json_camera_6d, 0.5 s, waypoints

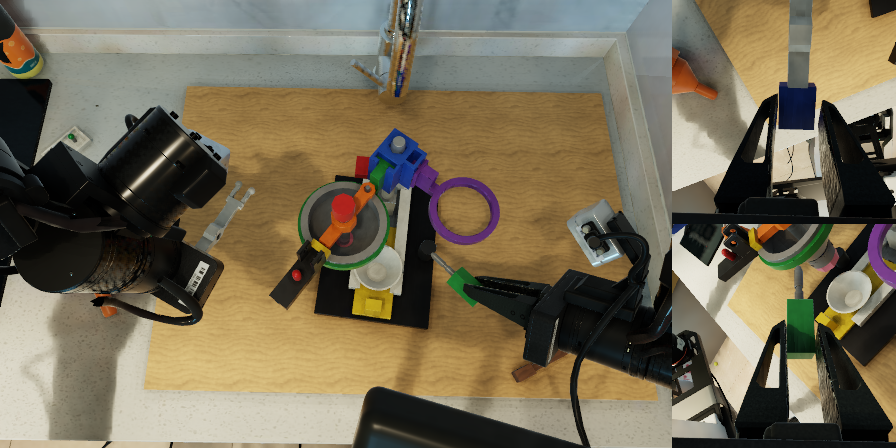R 139 65 504, -79 -23 57, 62 -26 74, 15. L -143 38 496, 9 13 99, 88 46 -14, 21. Camera 706, 0 -36 -93
{"right": {"position": [0.139, 0.065, 0.504], "rotation": [0.022, -0.935, -0.353, 0.617, -0.265, 0.741], "gripper": 0.015}, "left": {"position": [-0.143, 0.038, 0.496], "rotation": [0.472, -0.879, 0.068, 0.877, 0.460, -0.142], "gripper": 0.021}}

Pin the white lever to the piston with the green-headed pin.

{"right": {"position": [0.054, 0.081, 0.512], "rotation": [-0.031, -0.954, -0.297, 0.461, -0.277, 0.843], "gripper": 0.000}, "left": {"position": [-0.066, 0.062, 0.468], "rotation": [0.608, -0.787, 0.109, 0.787, 0.578, -0.215], "gripper": 0.009}}
